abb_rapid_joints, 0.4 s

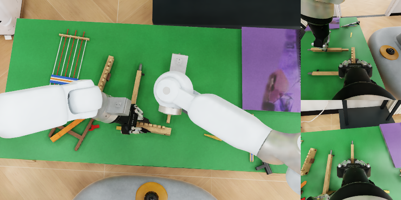R joints -8 68 -55 80 123 -18 69, 550 -47 281, 35 -3 -94, -8 -100 0, 14. L joints -13 -51 92 -90 -48 8 28, 400 22 277, -5 -57 -82, -100 9 0, 20. Camera 172 -2 1461, 26 2 -97, 9 -100 0
T_ROB_R: MoveAbsJ [-8.0,68.1,-55.5,80.3,123.3,-18.2,69.0], vmax, fine, tool0;
T_ROB_R: g_MoveTo 13.9;
T_ROB_L: MoveAbsJ [-13.4,-51.2,92.0,-89.5,-48.1,8.2,28.3], vmax, fine, tool0;
T_ROB_L: g_MoveTo 20.0;

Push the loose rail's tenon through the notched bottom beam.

T_ROB_R: MoveAbsJ [-8.6,68.3,-55.7,80.3,123.0,-17.8,68.8], vmax, fine, tool0;
T_ROB_R: g_MoveTo 0.0;
T_ROB_L: MoveAbsJ [-13.4,-51.2,92.0,-89.4,-48.1,8.2,28.2], vmax, fine, tool0;
T_ROB_L: g_MoveTo 0.0;
